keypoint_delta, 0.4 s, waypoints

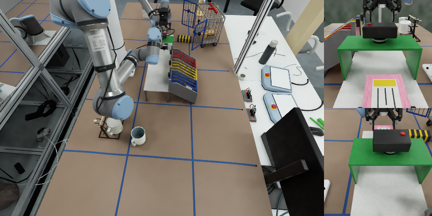R -28 760 1060, 6 77 64, 100 -1 -8, 81. L 2 828 1380, -7 46 -89, -100 0 8, 71. Camera 1007, 0 82 57, 100 0 0

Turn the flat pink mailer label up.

R500500500505500500496500500 L500504502540499496461499503
